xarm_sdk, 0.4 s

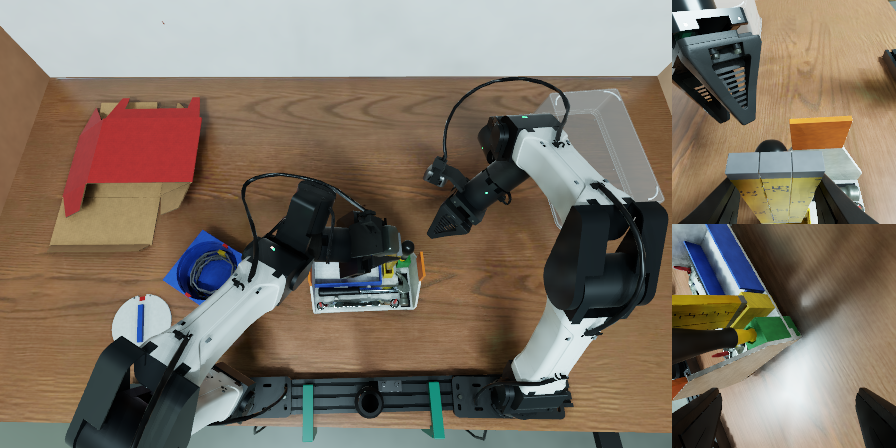R 312 -135 109, -29 58 -76, 67 -45 -59, 70. L 246 -32 172, 10 -90 -43, -99 -6 -11, 39. Camera 32 53 820, 37 2 -93, 0 -100 -2
right.set_servo_cartesian([311.9, -134.8, 108.8, -142.2, -14.8, 44.6])
right.set_gripper_position(646)
left.set_servo_cartesian([246.3, -32.3, 172.3, -165.7, -63.5, -99.6])
left.set_gripper_position(360)

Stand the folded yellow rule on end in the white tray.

right.set_servo_cartesian([312.0, -134.8, 108.8, -142.2, -14.9, 44.6])
right.set_gripper_position(648)
left.set_servo_cartesian([251.8, -28.8, 156.2, -176.1, -63.1, -89.6])
left.set_gripper_position(0)
